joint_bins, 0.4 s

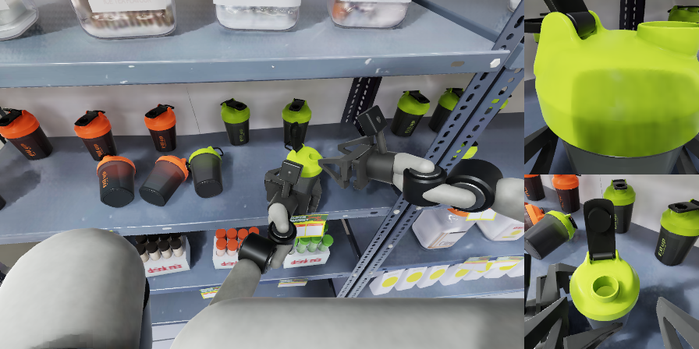R joints -12 79 -32 -140 55 7 0, 482 -97 160, 66 66 -36, 70 -71 -2, 72. L joints 22 13 -29 -117 -7 5 0, 519 -42 59, 89 -45 -4, -45 -89 0, 89. Torso joints 688. Base. Camera 63 62 532, 70 -1 -72, 0 -100 1

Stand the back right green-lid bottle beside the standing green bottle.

147 134 125 134 118 107 147 228 130 129 128 123 128 128 128 255 128 128 128 128
